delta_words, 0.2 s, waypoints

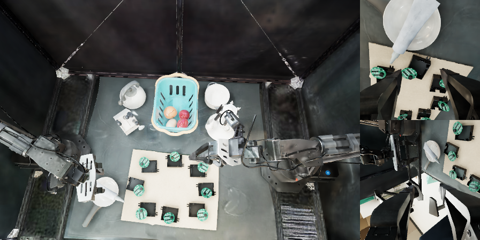R 52 623 112, -82 57 3, 57 82 -3, 33. L -273 816 59, 15 98 -9, -15 11 98, 51. Camera 959, 1 94 34, 100 -1 0

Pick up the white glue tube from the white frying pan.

R tipaway 0 close 1 L left 5 down 6 near 11 tipaway 3 cw 11 tipleft 3 close 1
